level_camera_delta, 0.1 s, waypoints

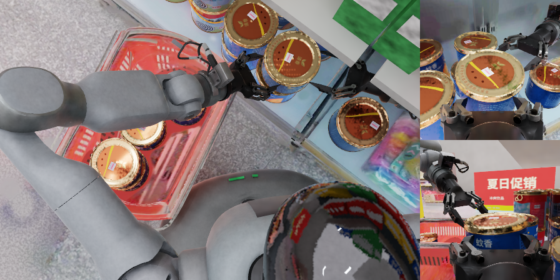R 262 1104 360, -95 6 32, 32 0 95, 83. L 150 1108 352, 71 59 37, 47 0 -88, 82. Camera 1327, 0 99 16, 100 0 0

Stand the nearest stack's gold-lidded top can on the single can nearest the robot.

R494518495500498501496 L513510496501501498497
